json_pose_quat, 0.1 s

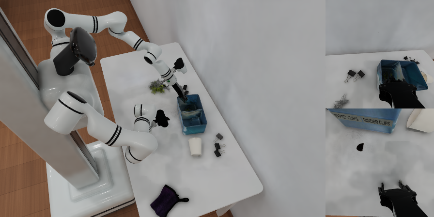R 235 -152 16, 0 5 -100, 4 -100 -4, 62. L 512 -2 109, 46 -31 -83, -23 -95 23, 6. Camera 129 -678 1088, 20 54 -82, 94 -34 0
{"right": {"position": [0.235, -0.152, 0.016], "rotation": [0.022, -1.000, -0.020, -0.002], "gripper": 0.062}, "left": {"position": [0.512, -0.002, 0.109], "rotation": [0.142, 0.953, -0.082, 0.253], "gripper": 0.006}}

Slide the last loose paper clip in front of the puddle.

{"right": {"position": [0.233, -0.120, 0.016], "rotation": [0.025, -0.999, -0.024, -0.001]}, "left": {"position": [0.521, -0.012, 0.097], "rotation": [0.147, 0.953, -0.082, 0.253], "gripper": 0.000}}
